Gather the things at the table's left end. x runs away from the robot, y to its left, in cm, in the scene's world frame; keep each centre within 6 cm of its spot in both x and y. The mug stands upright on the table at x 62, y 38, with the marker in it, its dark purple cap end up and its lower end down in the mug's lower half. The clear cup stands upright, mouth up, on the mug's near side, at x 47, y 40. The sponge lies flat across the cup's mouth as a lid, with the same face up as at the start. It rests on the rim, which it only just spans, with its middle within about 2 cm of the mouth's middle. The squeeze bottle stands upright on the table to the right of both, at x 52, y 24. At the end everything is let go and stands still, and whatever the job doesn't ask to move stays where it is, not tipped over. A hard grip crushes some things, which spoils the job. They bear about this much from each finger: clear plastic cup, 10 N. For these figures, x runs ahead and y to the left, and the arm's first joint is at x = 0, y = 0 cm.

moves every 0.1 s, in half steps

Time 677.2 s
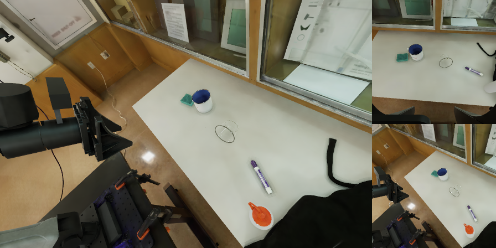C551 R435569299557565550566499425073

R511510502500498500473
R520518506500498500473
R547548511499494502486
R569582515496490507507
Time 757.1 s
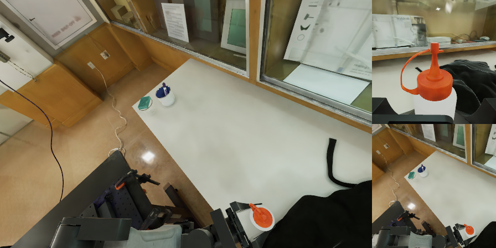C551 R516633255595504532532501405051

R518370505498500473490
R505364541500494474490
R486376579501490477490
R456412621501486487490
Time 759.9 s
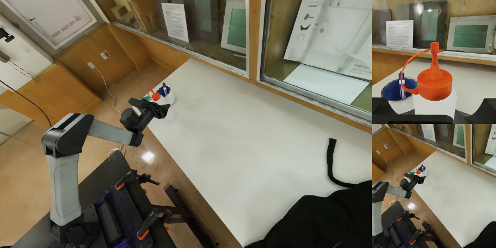C551 R429630380556505583583500444051

R509520496
R508506498504504500490
R508502498
R508498498
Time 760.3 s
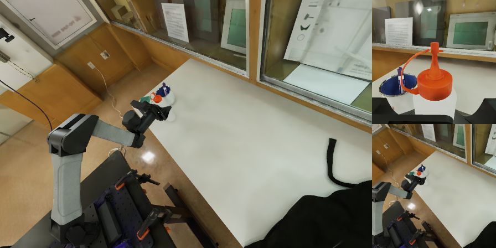C551 R429633380556505583583500444051

R508496498
R508496498
R508496498
R507496497
R507496497
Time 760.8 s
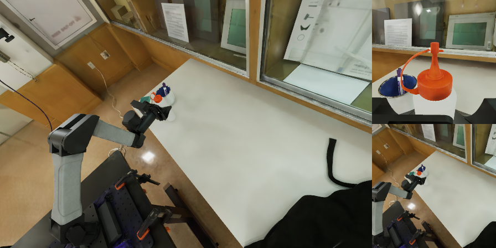C551 R429633380557504582582500443051

R504496498
hold
hold
hold
R500498500500500500525
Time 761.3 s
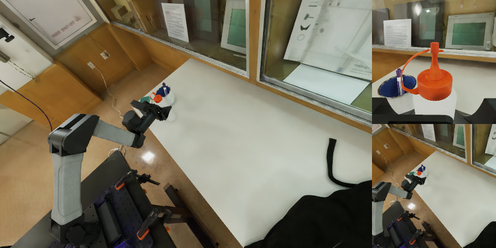C551 R429633380557504582582501443051

R500498500500500500525
R500498500500500500524
hold
hold
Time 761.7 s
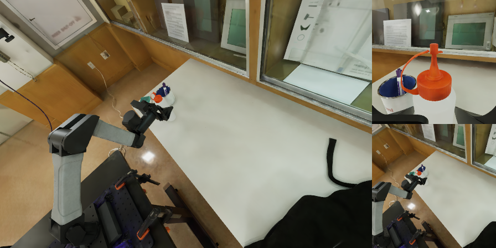C551 R429633380557504582582501443075

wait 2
R495482497504500498500
R493466493507500497500
R479470470
R464478449
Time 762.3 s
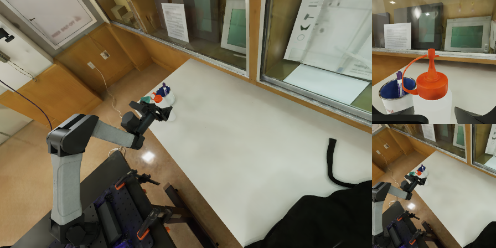C551 R429631378558501582582502442075

R445478430490500505500
R432478421480498509500
R441468429477498509500
R455466440479500510500
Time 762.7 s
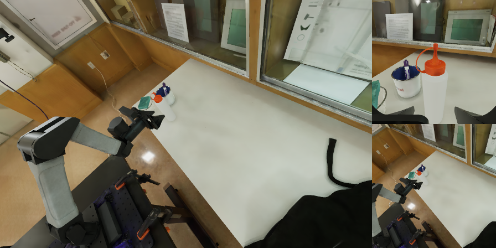C551 R420630366557512581582499443075

R472476458486500508500
R481488471491500504500
R484498480493500503500
R486504484494500501500
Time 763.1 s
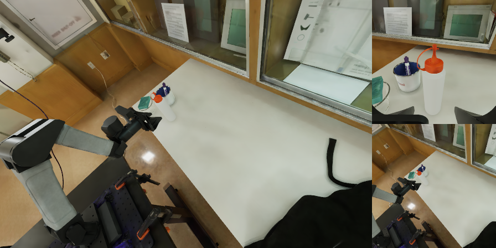C551 R418628361557520580582497442075

R489498488
R489494491
R489494491
R489494491
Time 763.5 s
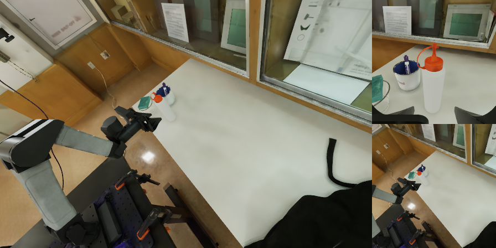C551 R417628361557520579581497442075

R492494495
R495494497
hold
hold
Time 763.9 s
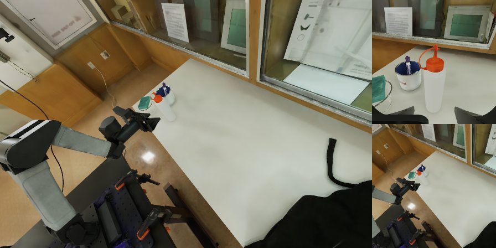C551 R416627360557520580582497442075

hold
hold
hold
hold
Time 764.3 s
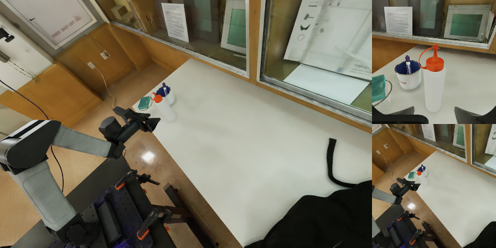C551 R416627360557520580582497442075

hold
hold
hold
hold
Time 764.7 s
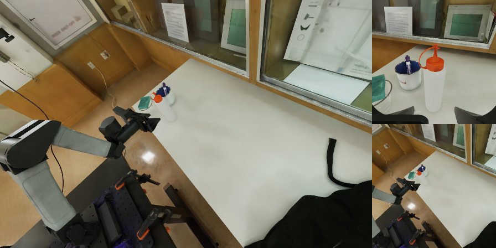C551 R416627360557520580582497442075

hold
hold
hold
hold
